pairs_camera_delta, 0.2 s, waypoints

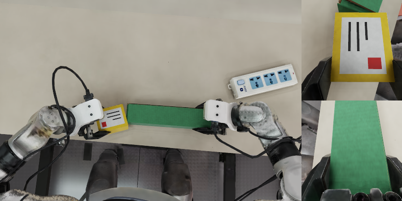R 124 49 804, -74 9 67, 8 -97 21, 51. L -120 54 798, 63 3 77, 27 93 -26, 60. Camera 852, 0 -19 -98

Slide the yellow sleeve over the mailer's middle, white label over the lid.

R: rotation rx=+0.0 ry=+0.0 rz=+0.0 grip=-12 | L: position x=+4 y=-8 z=+2 rotation rx=+3.6 ry=+7.3 rz=+1.4 grip=-5
